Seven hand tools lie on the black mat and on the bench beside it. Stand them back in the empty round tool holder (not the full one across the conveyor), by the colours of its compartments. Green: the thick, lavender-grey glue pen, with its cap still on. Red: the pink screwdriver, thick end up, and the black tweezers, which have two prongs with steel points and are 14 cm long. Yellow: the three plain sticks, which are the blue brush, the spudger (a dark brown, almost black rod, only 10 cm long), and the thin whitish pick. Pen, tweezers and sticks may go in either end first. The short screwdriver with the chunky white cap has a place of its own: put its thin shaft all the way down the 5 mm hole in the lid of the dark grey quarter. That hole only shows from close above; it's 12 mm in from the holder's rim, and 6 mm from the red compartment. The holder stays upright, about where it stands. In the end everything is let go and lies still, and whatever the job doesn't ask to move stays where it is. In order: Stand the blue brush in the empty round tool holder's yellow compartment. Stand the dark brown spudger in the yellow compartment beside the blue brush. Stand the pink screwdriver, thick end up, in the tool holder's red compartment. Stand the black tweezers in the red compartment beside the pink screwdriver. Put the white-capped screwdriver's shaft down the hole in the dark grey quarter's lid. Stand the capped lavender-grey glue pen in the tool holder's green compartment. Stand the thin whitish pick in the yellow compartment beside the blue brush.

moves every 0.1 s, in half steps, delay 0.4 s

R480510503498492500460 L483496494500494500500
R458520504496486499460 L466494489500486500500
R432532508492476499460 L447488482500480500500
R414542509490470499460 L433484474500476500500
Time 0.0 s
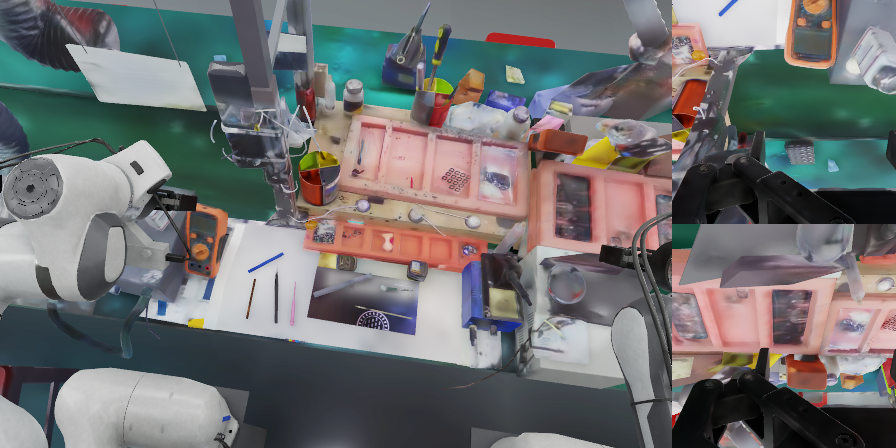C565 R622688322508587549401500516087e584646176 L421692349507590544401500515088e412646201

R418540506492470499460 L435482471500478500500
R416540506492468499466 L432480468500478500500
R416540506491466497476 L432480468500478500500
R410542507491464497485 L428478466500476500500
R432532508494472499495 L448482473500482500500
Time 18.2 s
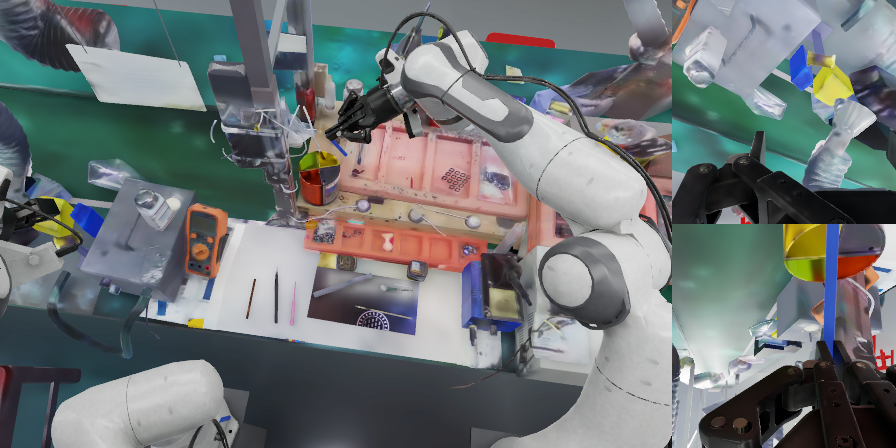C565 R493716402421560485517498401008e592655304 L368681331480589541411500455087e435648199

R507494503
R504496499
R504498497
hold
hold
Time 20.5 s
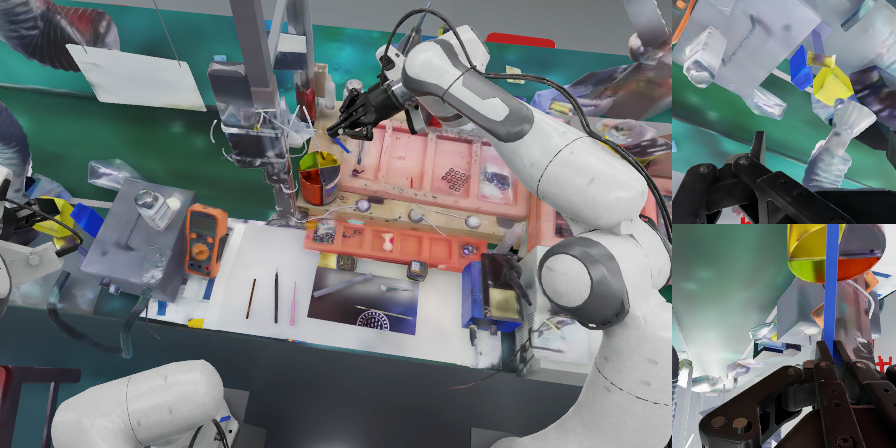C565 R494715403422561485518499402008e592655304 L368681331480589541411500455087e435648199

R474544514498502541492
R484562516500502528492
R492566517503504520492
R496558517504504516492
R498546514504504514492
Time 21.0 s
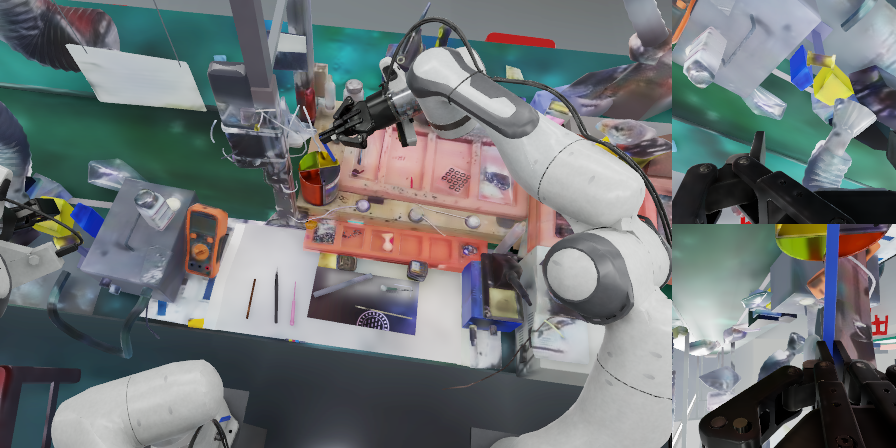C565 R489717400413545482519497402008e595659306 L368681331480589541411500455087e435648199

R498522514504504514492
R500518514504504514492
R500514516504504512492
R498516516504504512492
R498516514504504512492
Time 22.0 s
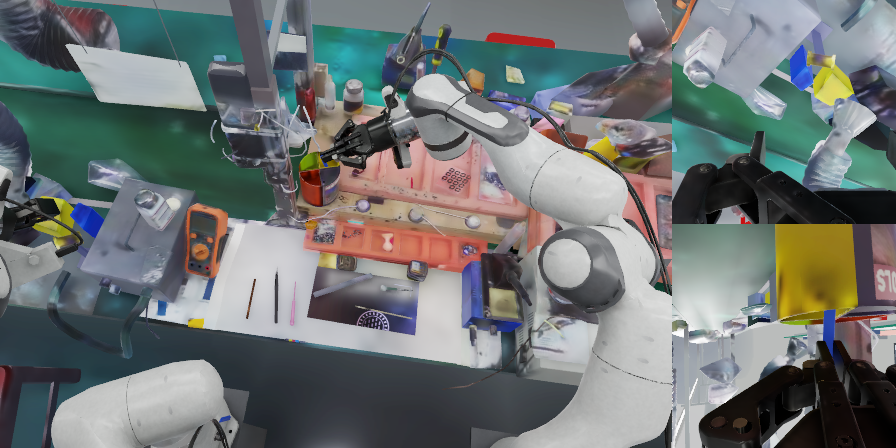C565 R489734400410540481519497402008e597668311 L368681331480589541411500455087e435648199

R498506516505504509492
R498504516505504509492
R498500516503504510492
R498498516503504510492
R496498517503504510492
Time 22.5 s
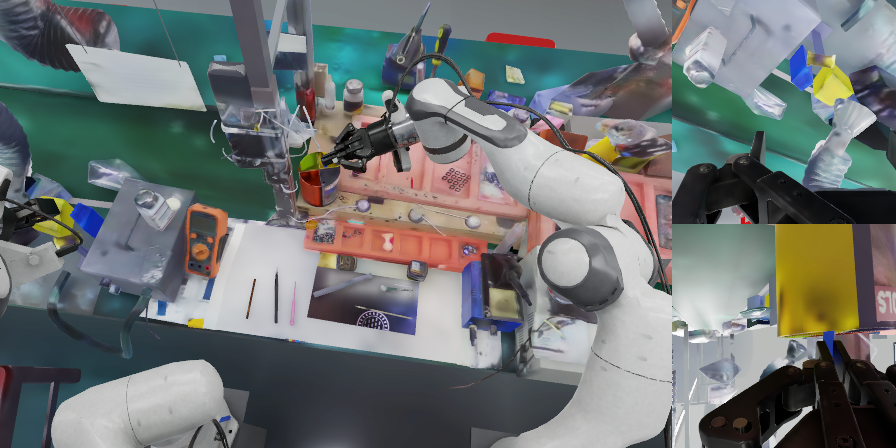C565 R490737400410540481519497402008e597669311 L368681331480589541411500455087e435648199

R496498515503502510492
R496496511503502508492
R495494509
R495494507
R497494505
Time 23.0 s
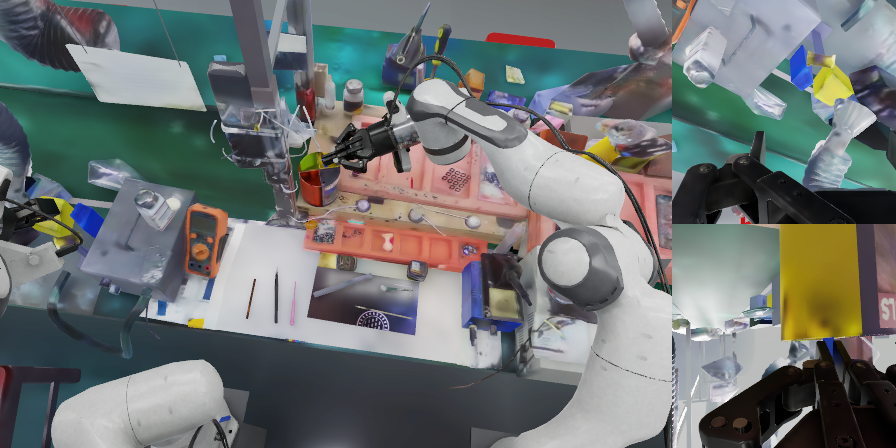C565 R490738401409539482518498402008e598670311 L368681331480589541411500455087e435648199

R498496502
hold
hold
hold
hold
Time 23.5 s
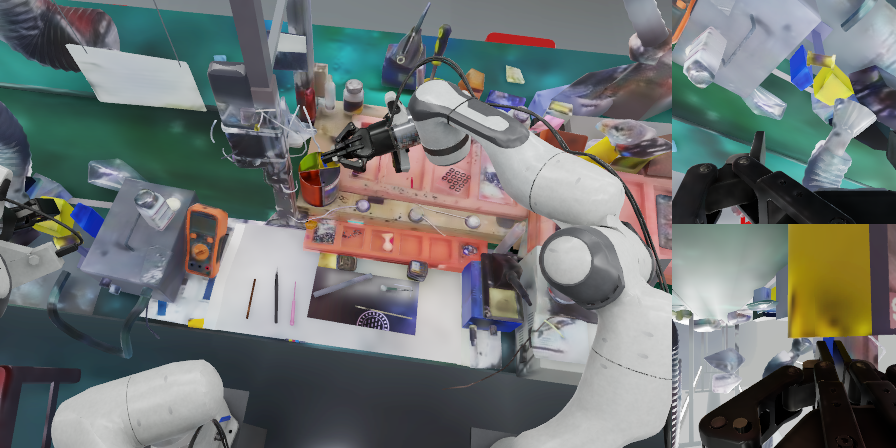C565 R489737402408536484518500402008e599671312 L368681331480589541411500455087e435648199

R500502498500500498514
R500502500500500498510
R500500500500500498509
hold
R511490494499498496500
R523478491501494494500
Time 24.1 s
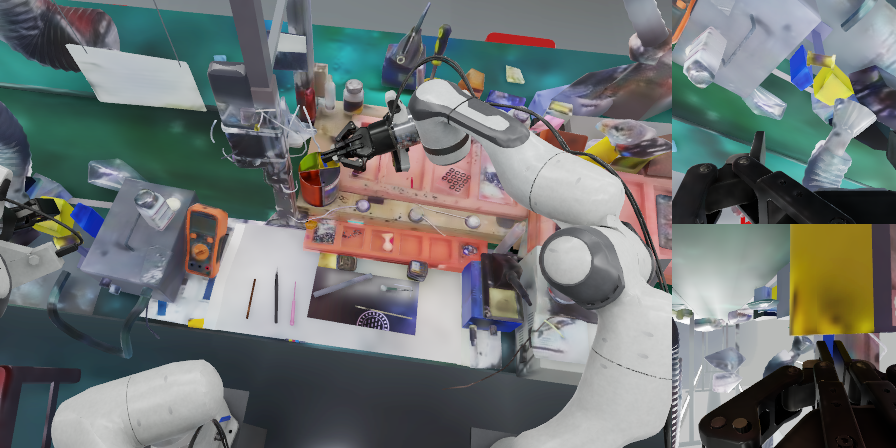C565 R489737402408536484517500402013e599671312 L368681331480589541411500455087e435648199

R529474465508488485500
R536474440512480474500
R539482411517472463500
R540490391520468457500
R543500378523468454500
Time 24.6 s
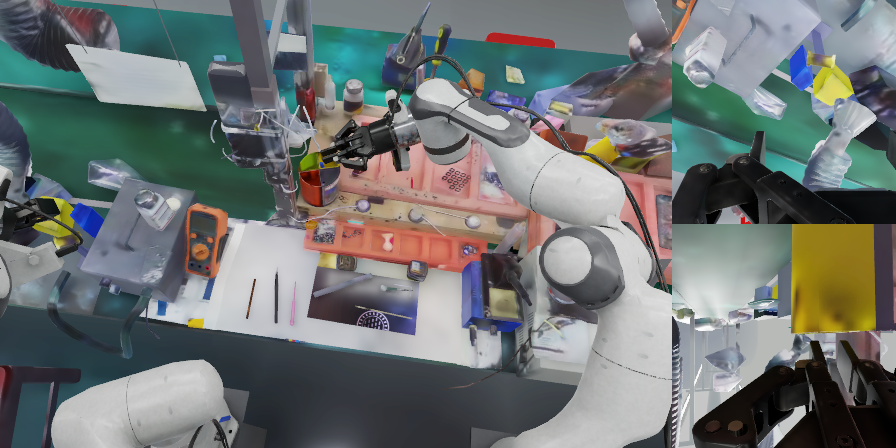C565 R490736402408536484518501402017e598670311 L368681331480589541411500455087e435648199

R544508374525468454500
R542512401521478463500
R540520403521478465500
R536528404523478464500
R532530416522482468500
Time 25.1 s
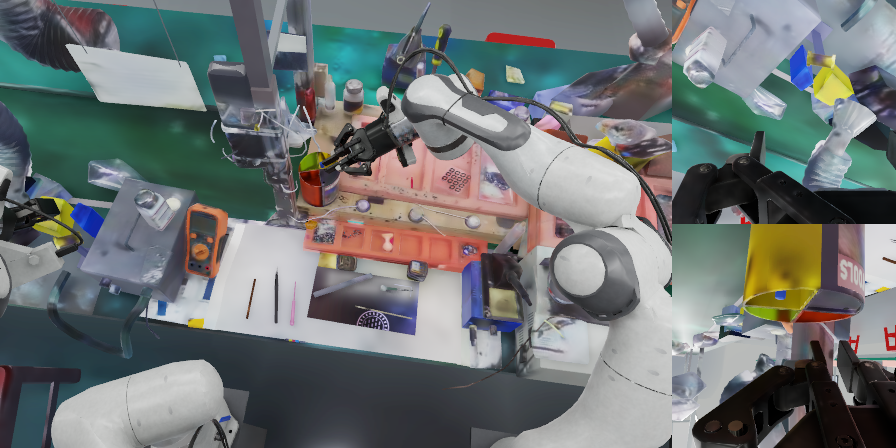C565 R491732390418552476533508406017e598659306 L368681331480589541411500455087e435648199

R523536412524482468500
R521538408526480468500
R519540408526480470500
R514542407526480470500
R512546405524480472500
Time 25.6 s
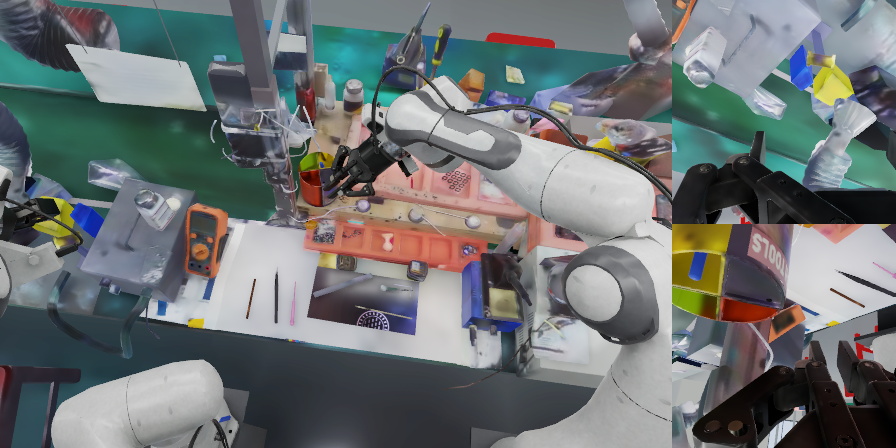C565 R493734375432567472547511412017e595647297 L368681331480589541411500455087e435648199

R510548403524478472500
R516536429519484477500
R512538431519484479500
R508540432519484479500
R503548423521482479500
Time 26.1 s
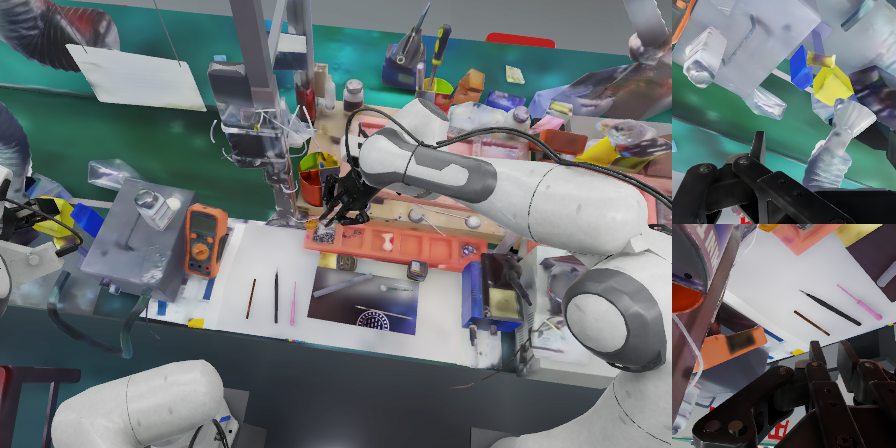C565 R491741360445579473559514420017e590639289 L368681331480589541411500455087e435648199

R505538439518486483500
R499538437517486481500
R497540438517486481500
R492546430519484479500
R496534446515490482500
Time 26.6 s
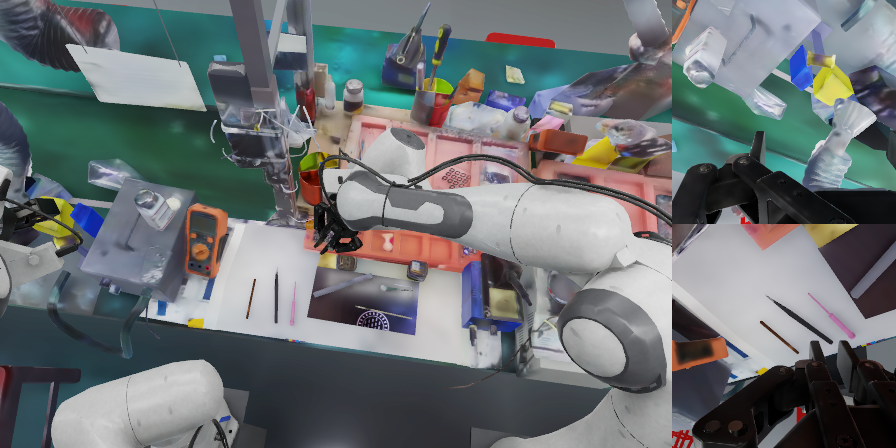C565 R488749347456586476568515428017e586636284 L368681331480589541411500455087e435648199

R490534447517488481500
R484536448519486479500
R475542443521484479500
R481530454518488483500
R469530458518486483500
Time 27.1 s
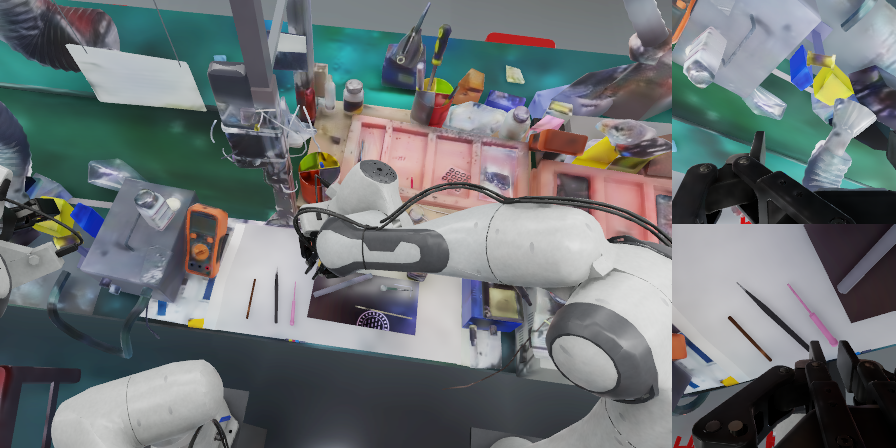C565 R483757336465591479577515438017e581635282 L368681331480589541411500455087e435648199

R462534463519484481500
R455538466519482481500
R434538465520480483500
R421538471520478483500
R422536481518478483500
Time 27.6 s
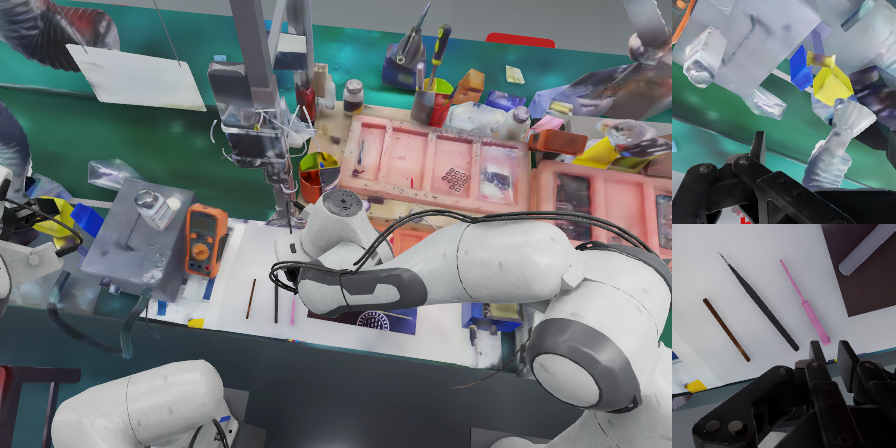C565 R477763326476596485585513448017e573636280 L368681331480589541411500455087e435648199

R419536486518478483500
R420536490517476481500
R424534495517478481500
R431530496516482484500
R441528501514486486500
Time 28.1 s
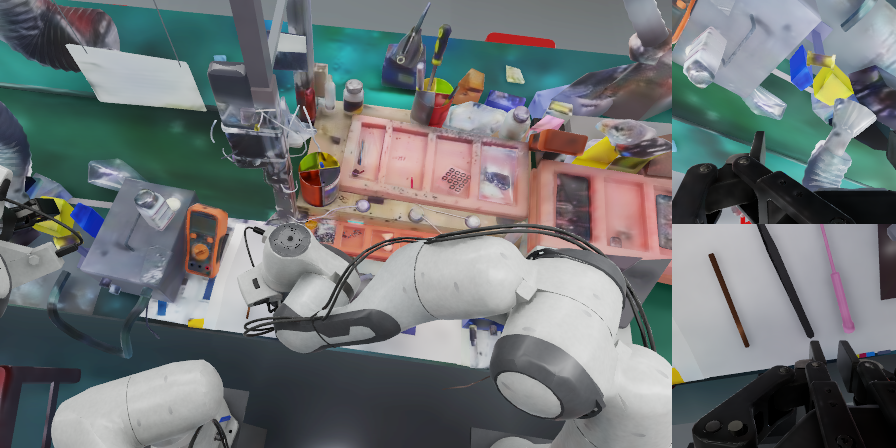C565 R465768318487599494593510464017e562640279 L368681331480589541411500455087e435648199

R454524505512488488500
R465520507512490488500
R473516510511494490500
R479514509509496491500
R483512509509498491500
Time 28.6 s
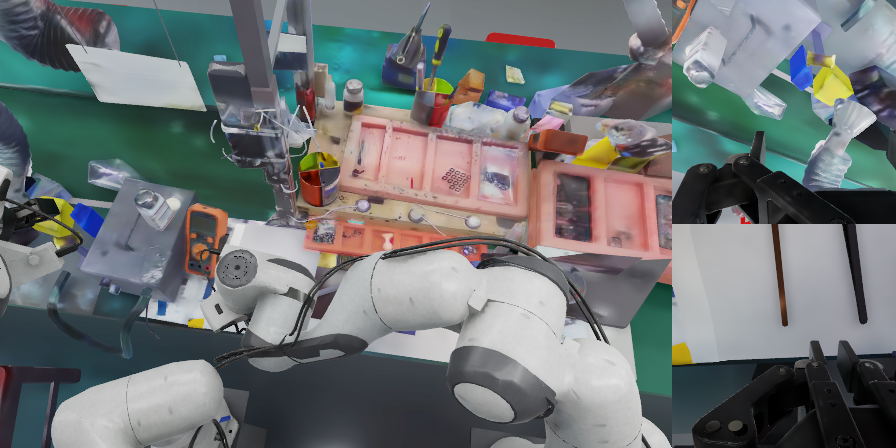C565 R452773314495600502598505479017e551647279 L368681331480589541411500455087e435648199

R485512506509498493500
R485512506509498493500
R486512504507498493500
R491510505507500493500
R497508507505502493500
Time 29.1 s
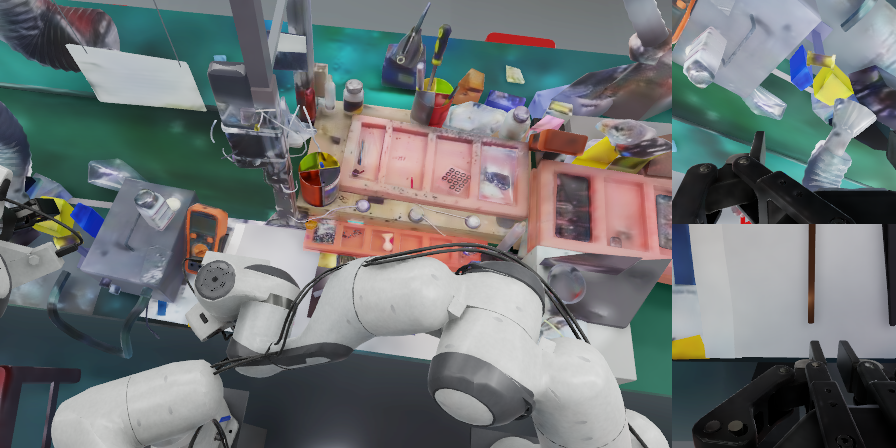C565 R446775314498600506599503486017e546651279 L368681331480589541411500455087e435648199

R501508510505502495500
R505506509505504495500
R505506509503504495500
R505506507503504495500
R505506505
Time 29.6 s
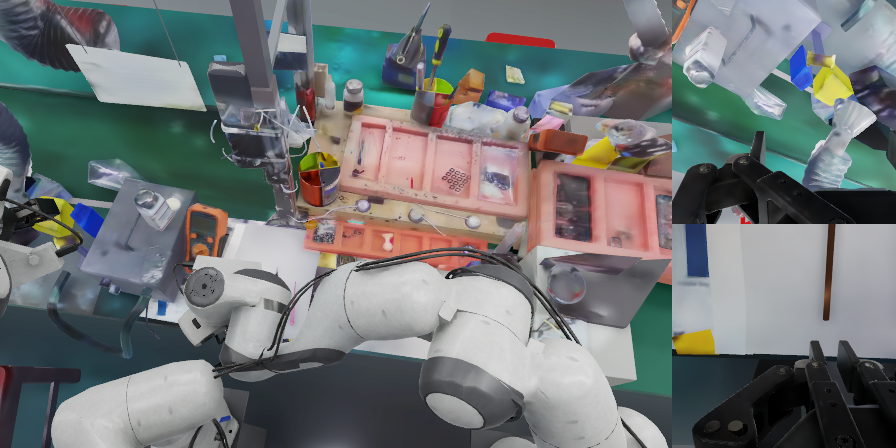C565 R443775313499600508599502489017e544653278 L368681331480589541411500455087e435648199

R503504504
hold
hold
hold
hold
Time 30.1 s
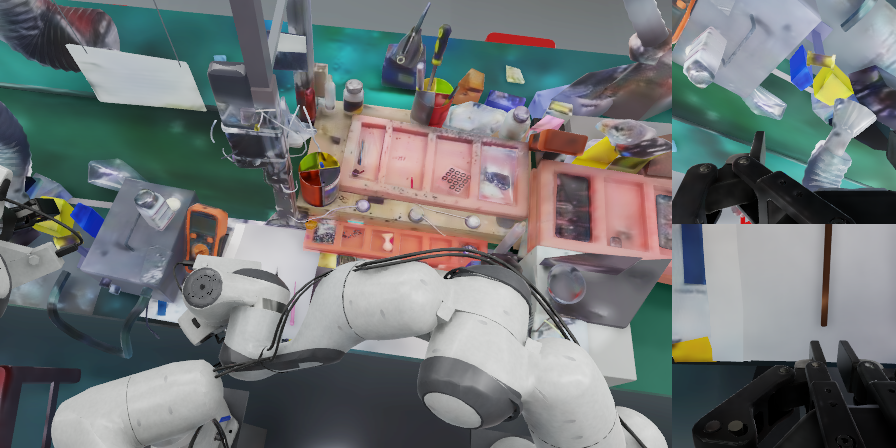C565 R444776315501600510599500488017e543654278 L368681331480589541411500455087e435648199

hold
R504508514
R506516525
R505520534
R502520528
R499522518
R497522509498494502500
R497522505498494502500
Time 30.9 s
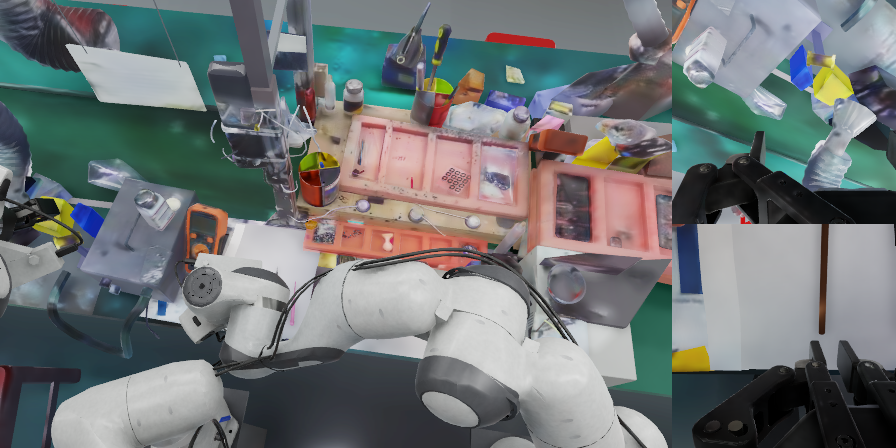C565 R444777317502599510599499486017e543654279 L368681331480589541411500455087e435648199

R496522503498494502500
R494516503499494504500
R492514503499494504500
R492514503499496504500
R490512503499496504500
